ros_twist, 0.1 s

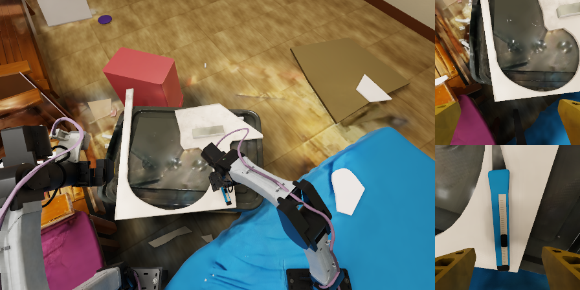R 330 -15 47, 12 1 -99, 31 -95 2, 63. L 274 355 328, 48 0 -88, 0 -100 0, 94. Camera 49 7 878, 47 1 -88, 0 -100 -1

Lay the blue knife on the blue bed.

right_twist: {linear: {x: 0.006, y: 0.003, z: -0.009}, angular: {x: 0.00, y: 0.00, z: 0.00}}
right_gripper: {position: 0.062}
left_twist: {linear: {x: 0.000, y: 0.000, z: 0.000}, angular: {x: 0.00, y: 0.00, z: 0.00}}
left_gripper: {position: 0.094}
